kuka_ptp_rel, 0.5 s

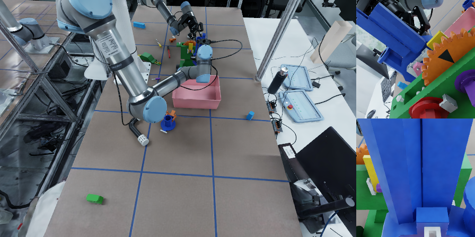R joints 47 -56 83 -26 136 2, 512 -81 216, -1 71 -70, 100 -2 -4, 46. L joints -39 -110 -85 -188 -103 31, 505 146 234, 37 -86 -34, -65 1 -76, 45. Camera 420 -1132 1012, -3 57 -82, 100 5 0

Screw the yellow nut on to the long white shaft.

R: PTP_REL {A1 1.20, A2 -0.74, A3 2.04, A4 -1.36, A5 1.12, A6 -0.10}
R: GRIP(45.5)
L: GRIP(45.3)
